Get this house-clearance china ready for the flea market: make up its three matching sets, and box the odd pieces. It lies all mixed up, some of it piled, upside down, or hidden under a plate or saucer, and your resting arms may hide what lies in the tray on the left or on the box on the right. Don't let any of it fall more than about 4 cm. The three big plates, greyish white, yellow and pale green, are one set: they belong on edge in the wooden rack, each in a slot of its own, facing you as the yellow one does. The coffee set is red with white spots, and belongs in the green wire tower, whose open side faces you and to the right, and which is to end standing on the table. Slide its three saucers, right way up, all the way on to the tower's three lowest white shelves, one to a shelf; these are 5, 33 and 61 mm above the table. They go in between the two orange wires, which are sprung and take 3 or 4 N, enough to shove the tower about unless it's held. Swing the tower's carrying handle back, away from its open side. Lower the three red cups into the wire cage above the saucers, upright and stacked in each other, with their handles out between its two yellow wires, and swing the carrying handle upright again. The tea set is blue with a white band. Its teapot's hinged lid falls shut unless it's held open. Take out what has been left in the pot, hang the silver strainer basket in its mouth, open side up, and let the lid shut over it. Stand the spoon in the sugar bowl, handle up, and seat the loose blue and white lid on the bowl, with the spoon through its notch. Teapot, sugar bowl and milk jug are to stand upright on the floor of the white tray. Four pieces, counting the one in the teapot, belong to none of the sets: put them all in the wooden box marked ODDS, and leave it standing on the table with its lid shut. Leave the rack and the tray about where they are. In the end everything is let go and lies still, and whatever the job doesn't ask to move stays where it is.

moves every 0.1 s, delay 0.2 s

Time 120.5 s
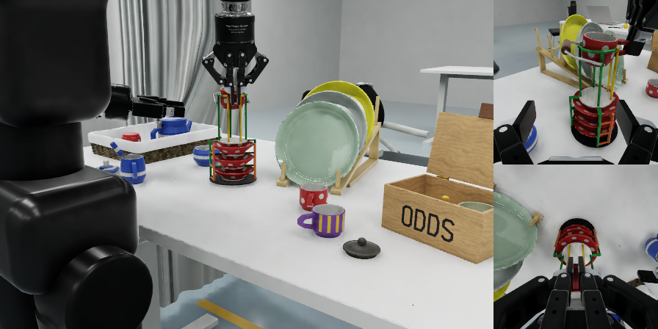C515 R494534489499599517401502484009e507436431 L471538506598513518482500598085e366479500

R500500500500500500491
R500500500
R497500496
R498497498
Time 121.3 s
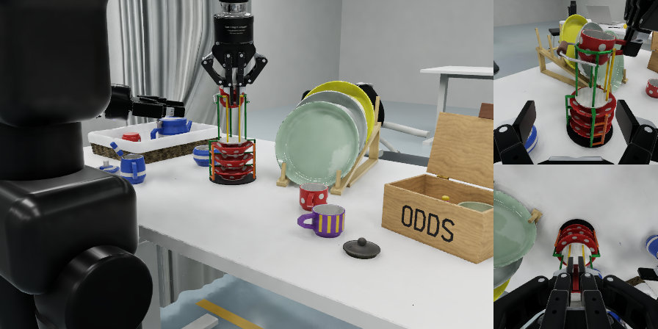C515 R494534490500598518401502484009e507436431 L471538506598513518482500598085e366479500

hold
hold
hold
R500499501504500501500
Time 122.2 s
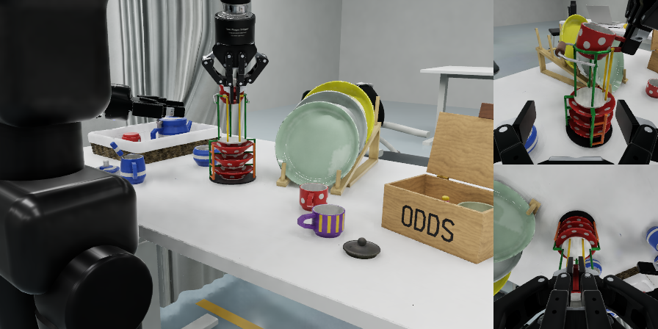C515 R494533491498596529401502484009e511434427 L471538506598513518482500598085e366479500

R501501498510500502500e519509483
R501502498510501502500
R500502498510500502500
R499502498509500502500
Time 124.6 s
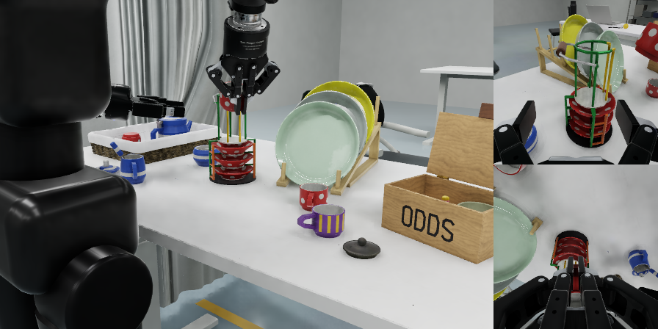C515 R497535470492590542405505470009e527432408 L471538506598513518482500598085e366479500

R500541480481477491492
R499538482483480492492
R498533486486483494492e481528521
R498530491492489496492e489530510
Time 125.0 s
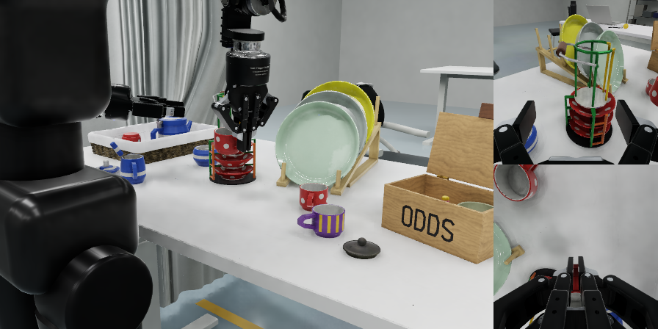C515 R499552460496599511423504437009e518439421 L471538506598513518482500598085e366479500

R497530495496495499492
R497528497
R498525499
R498519499
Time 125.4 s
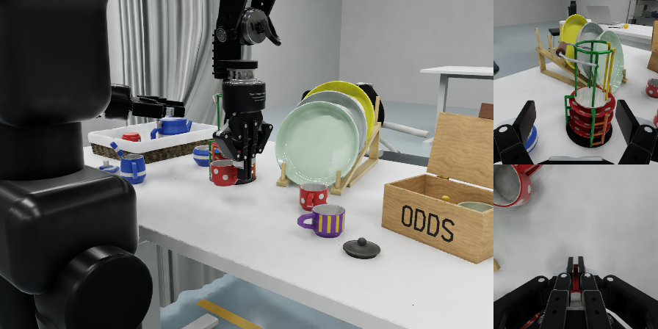C515 R500564456500600501433501426009e513449426 L471538506598513518482500598085e366479500

R499514499e502520494
R499507500500500500520e504513494
R499503499500502501520
R501500500500501500516
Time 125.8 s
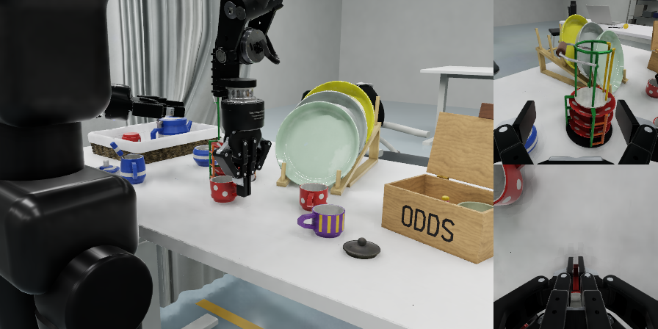C515 R499571456500600500434500425010e511456426 L471538506598513518482500598085e366479500

hold
hold
hold
hold
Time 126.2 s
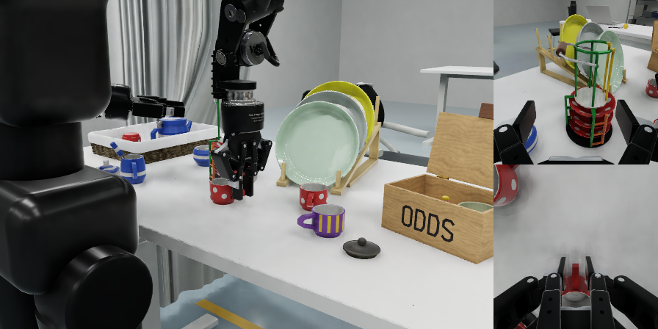C515 R499572456500600500433500426027e512457425 L471538506598513518482500598085e366479500

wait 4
R500500501504500504500
R500500502507500508500
R501500500508500510500
R500501499509500510500
R499501498509500510500e519506475
R499501497509501511500e517508475
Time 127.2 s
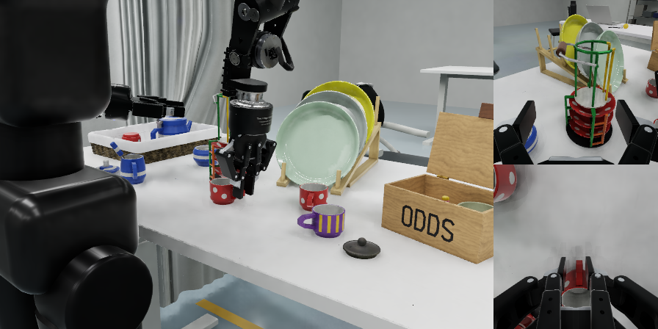C515 R499572458489599511433501426027e517457420 L471538506598513518482500598085e366479500

R499501497509501511500
R500501497509500510500
R499501497509500510500
R500502498509501511500
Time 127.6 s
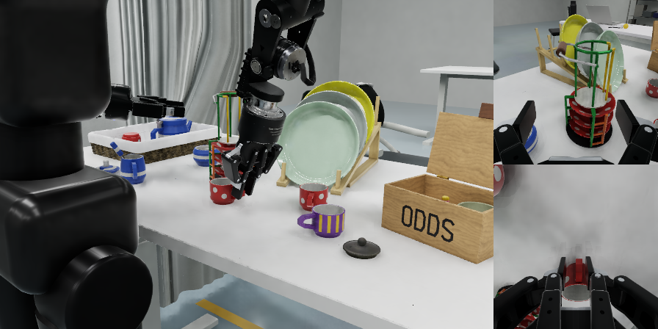C515 R497572458474593524433501426027e523459412 L471538506598513518482500598085e366479500

R500502499509501511500
R500502498509500510500
R500501498508500509500
R500502498508500508500
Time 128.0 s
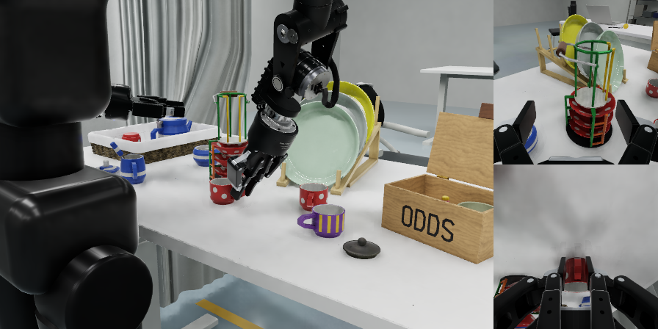C515 R497572459460584537433501426027e525464405 L471538506598513518482500598085e366479500

R500502499504500505473
R499502497500500502473
R498499500500500500484
R498499500501500500492
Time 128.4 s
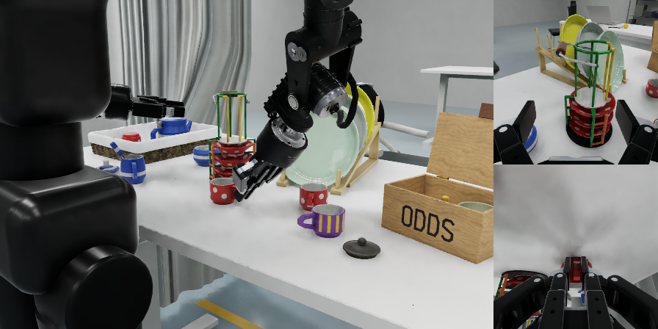C515 R497572458453577543433501426012e525468401 L471538506598513518482500598085e366479500

R499500500500499500492
R500500500500499500492
hold
R498500500
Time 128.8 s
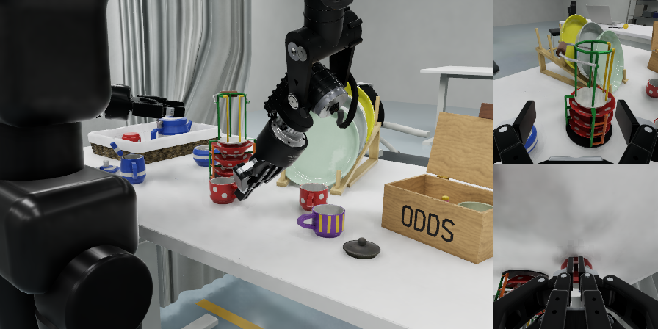C515 R497572458453577544433501426009e525468401 L471538506598513518482500598085e366479500

R498500500
hold
hold
hold
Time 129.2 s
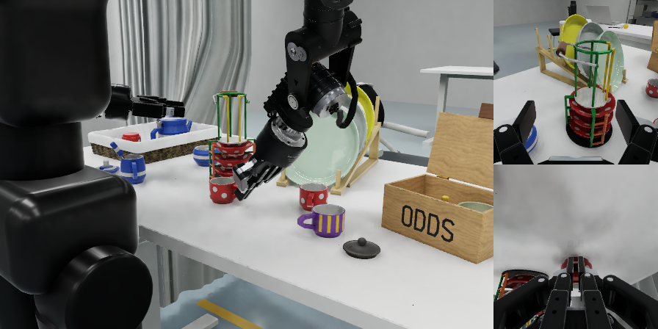C515 R497572459453577544433501426009e526468401 L471538506598513518482500598085e366479500

hold
R502494502
R503488505
R504475508501503500492
R503465509501505500492
R503451515503510501492
R503441521504515501492
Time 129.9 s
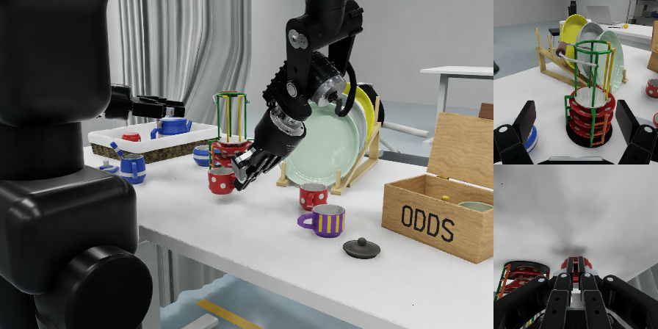C515 R496566460453577544432501427009e528463401 L471538506598513518482500598085e366479500

R503435523505516501492
R502433523505516501492
R502435523505516500492
R501436524505516500492
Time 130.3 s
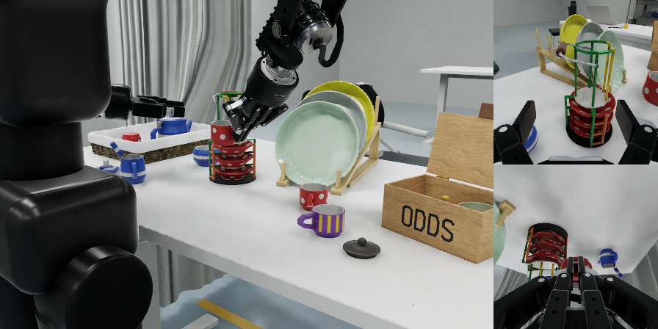C515 R496543468462573556419502442009e533448395 L471538506598513518482500598085e366479500

R499450532501518500492
R498464540497519500492
R492481541495515500492
R492493539494513500492
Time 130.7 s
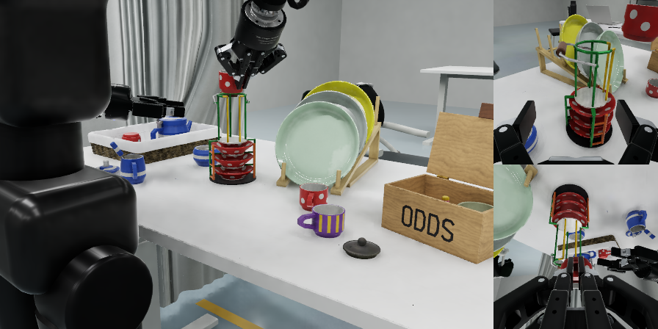C515 R496522480478572566406503466009e533439394 L471538506598513518482500598085e366479500

R493505525496508500492
R494511513498503499492
R497510503
R499504501
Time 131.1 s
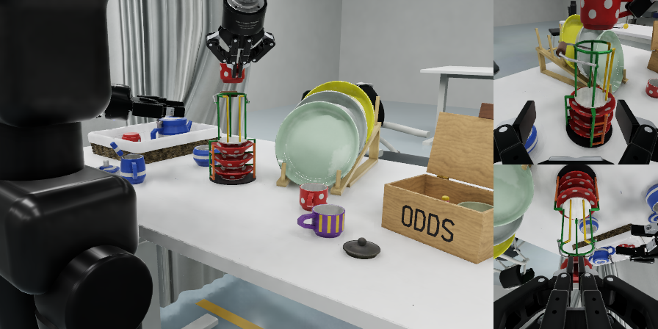C515 R494520492489576564402501481009e529439406 L471538506598513518482500598085e366479500

hold
hold
hold
hold
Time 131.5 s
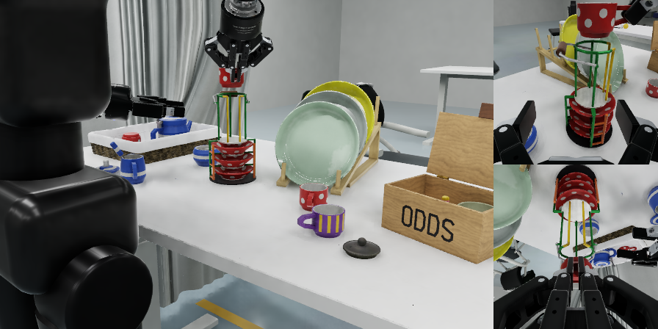C515 R494521493490577563402501482009e528440407 L471538506598513518482500598085e366479500

R500504499
R500506498501501500492
R500508498
R499506498
R499505499
R500506500
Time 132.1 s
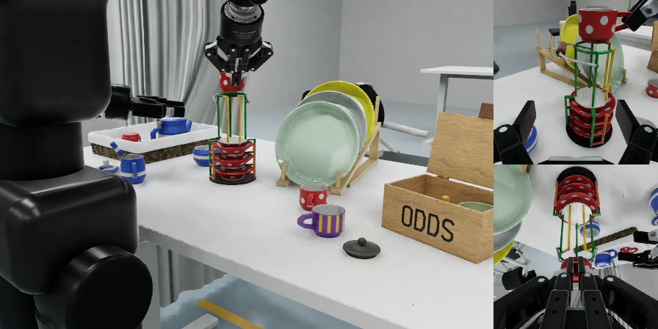C515 R494524492490577563401501483009e528442407 L471538506598513518482500598085e366479500

R500507500
R500507500
R500507500
R500507500
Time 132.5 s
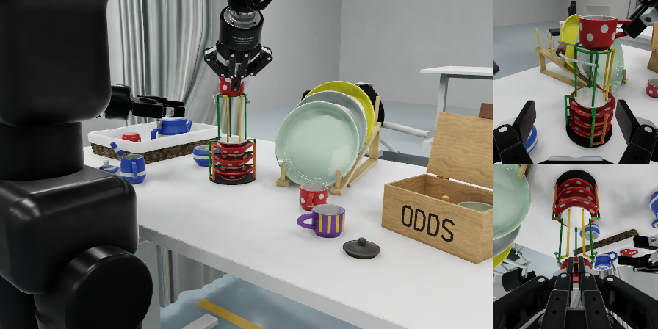C515 R494526492490577563401501483009e528443408 L471538506598513518482500598085e366479500

R500507500
R500508500
R500508500
R500504500
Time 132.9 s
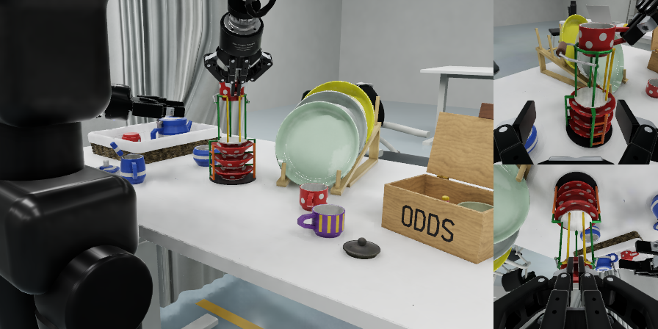C515 R494529492490576564401502483009e528445408 L471538506598513518482500598085e366479500

hold
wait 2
R500512500
R500524500
R499532498
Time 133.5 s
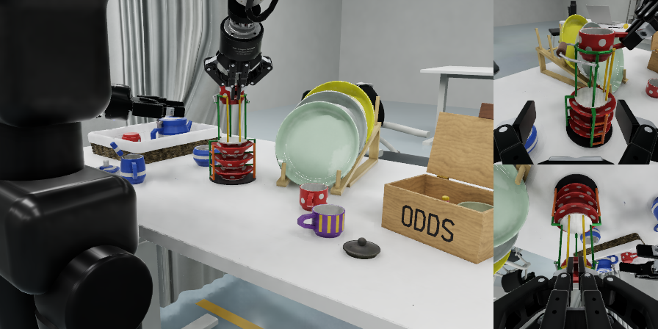C515 R494531493490576564401502483009e527447409 L471538506598513518482500598085e366479500

R499532499
R498530499
R498528499
R499521499
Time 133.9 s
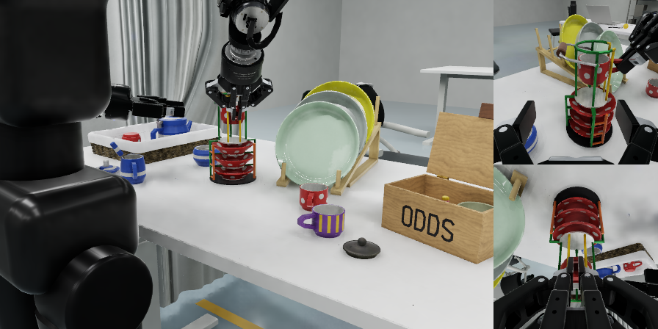C515 R494542493490576564401502483009e526453411 L471538506598513518482500598085e366479500

R499514499
R499506500500501500516
R499502500500501500516
R499500500500500500513
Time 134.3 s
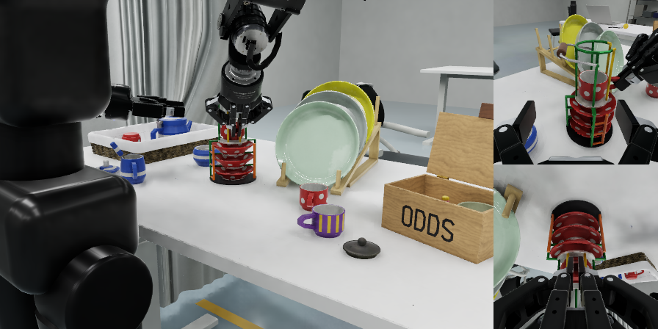C515 R494549492490577564401502483009e524458412 L471538506598513518482500598085e366479500

hold
hold
hold
hold
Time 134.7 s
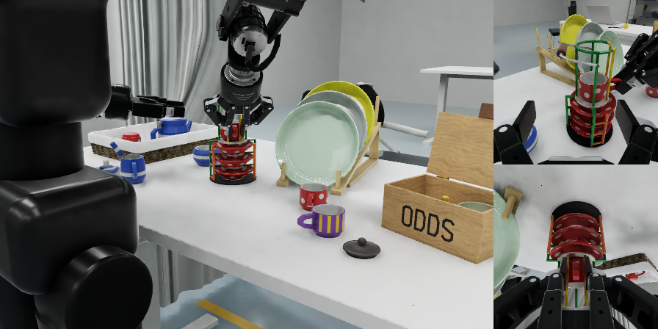C515 R494550492491577564401502484023e524458411 L471538506598513518482500598085e366479500

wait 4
R503489494
R506478487
R514482477499508501500
R517493470498515502500
R519505462495523504500
R522511459493528506500
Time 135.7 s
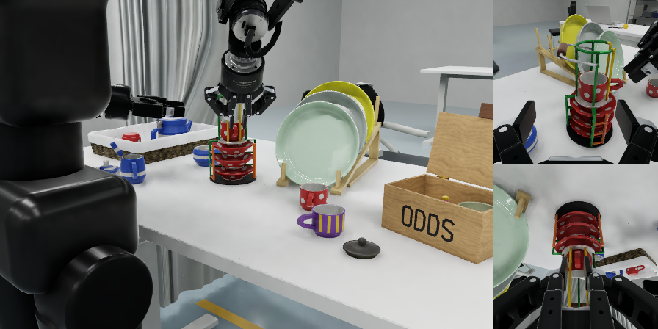C515 R496544486494577563401501490023e527455407 L471538506598513518482500598085e366479500

R523513457493530507500
R524513456493531506500
R524513455493532506500
R523512455493532507500
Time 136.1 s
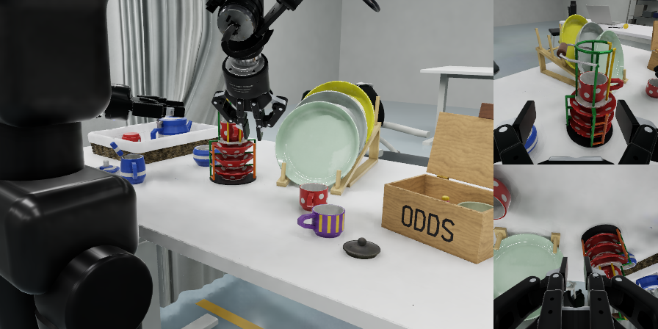C515 R504547470511582556405494529023e531456399 L471538506598513518482500598085e366479500

R526507461494529504500
R525508461494530505500e502488500
R525510458493530505500
R525510459493530505500
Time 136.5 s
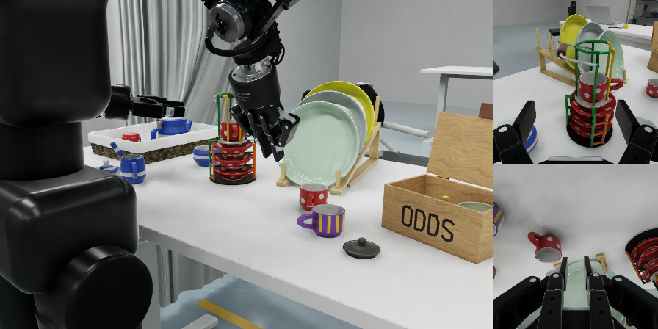C515 R513553452525589538429490569023e532452398 L471538506598513518482500598085e366479500

R524512456493532506500
R525511457493532505500
R523510460494529505500e503496487
R522509464495526504500e503495489
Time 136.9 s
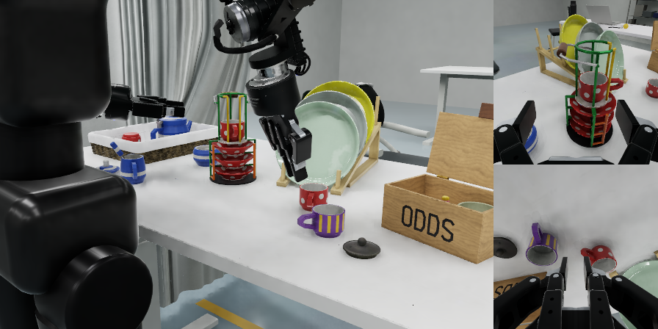C515 R522557436529594517466494594023e533451393 L471538506598513518482500598085e366479500

R519505475496519502500
R513504482497513501500
R507506491499506501500
R505508496e499497510
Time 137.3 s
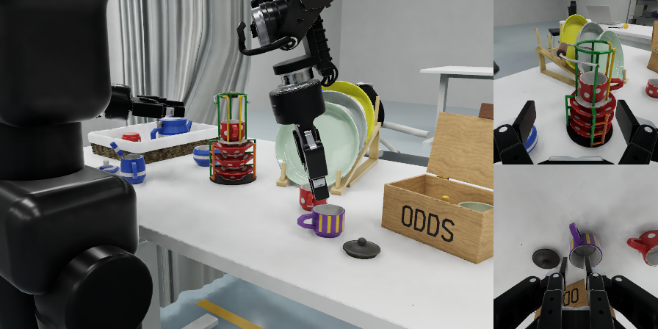C515 R529560424526596501497500600023e534450389 L471538506598513518482500598085e366479500

R503505499e499496511
R503500502
hold
hold
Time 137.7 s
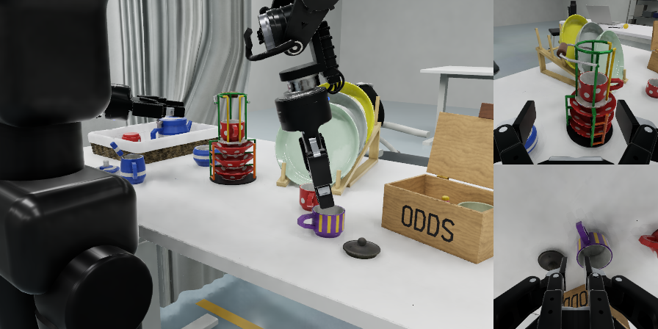C515 R531562422526597500501500600023e534450391 L471538506598513518482500598085e366479500

hold
R503509500
R505517500
R504520499
R504520499e495509515
R502512499499500500476e496503513
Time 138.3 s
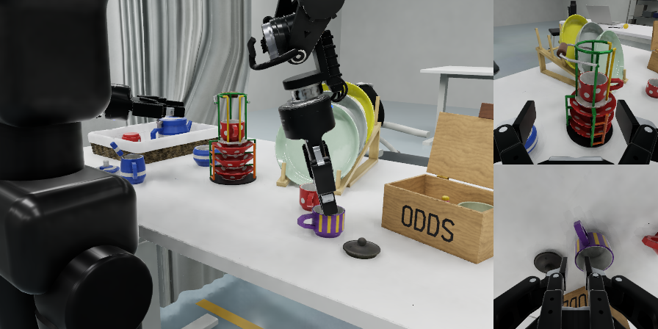C515 R532565422526597500501500600023e534452391 L471538506598513518482500598085e366479500

R501503501499500499476
R500499502500500500487
R500500501500500500494
R501500500500500500494
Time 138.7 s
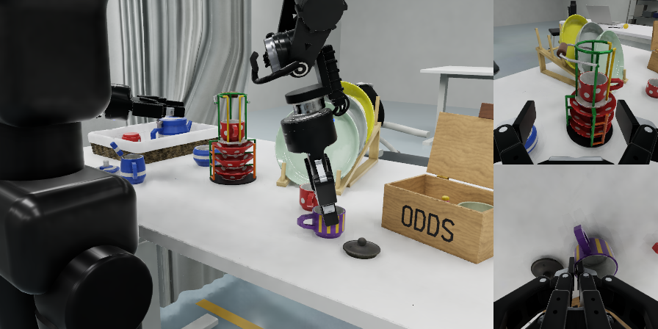C515 R533570422526597499501501600006e532454395 L471538506598513518482500598085e366479500

R501500500500500500494
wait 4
R502494501
R503488502
R505475502
R505466502e503466500
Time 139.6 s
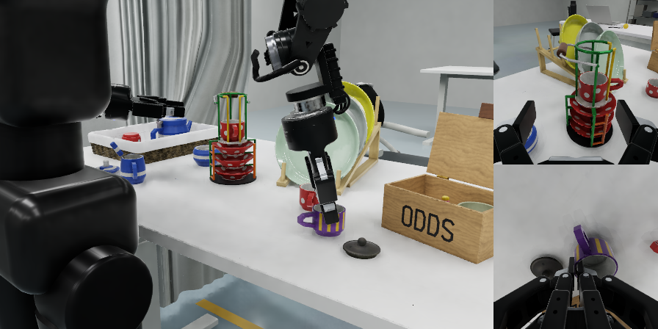C515 R534569422526597499501501600006e532452395 L471538506598513518482500598085e366479500

R509457502e501457499
R512451505
R522458506
R530468507
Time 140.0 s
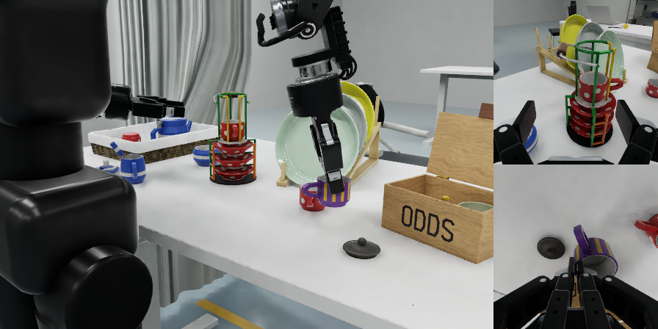C515 R535555423525597499500501600006e533440394 L471538506598513518482500598085e366479500

R544481508501500499494e496480504
R553491511e495489512
R559495514500498498494
R557499514
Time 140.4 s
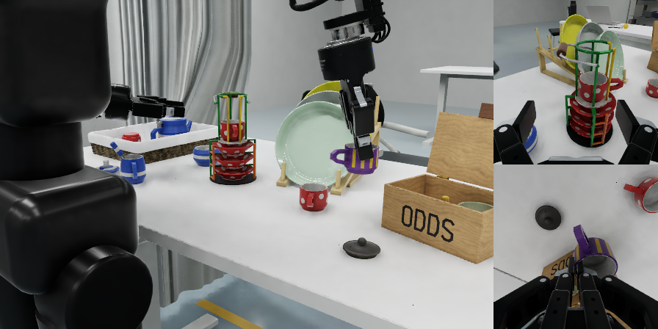C515 R549545425524597499500501600006e533431392 L471538506598513518482500598085e366479500

R548503508
R538506506500499499494
R526510505e497517517
R519513504e496518518
